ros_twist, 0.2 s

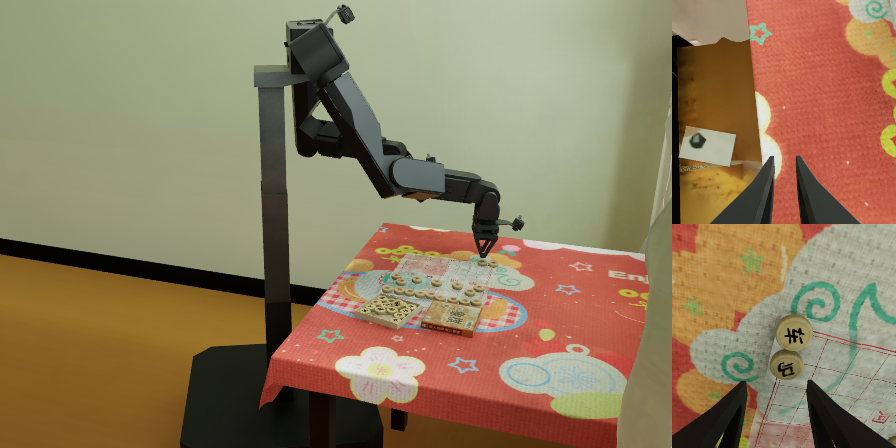R 587 -188 43, -3 1 -100, -21 -98 -1, 43. L 475 108 112, 47 -31 -83, -54 -84 0, 16. Base. Camera -37 -1969 797, 11 93 -34, 99 -11 0

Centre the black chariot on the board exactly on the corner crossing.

right_twist: {linear: {x: 0.045, y: -0.081, z: 0.011}, angular: {x: -0.10, y: -0.06, z: -0.42}}
right_gripper: {position: 0.045}
left_twist: {linear: {x: 0.000, y: 0.000, z: 0.000}, angular: {x: 0.00, y: 0.00, z: 0.00}}
left_gripper: {position: 0.016}
cmd_vel: {linear: {x: 0.000, y: 0.000}, angular: {z: 0.00}}
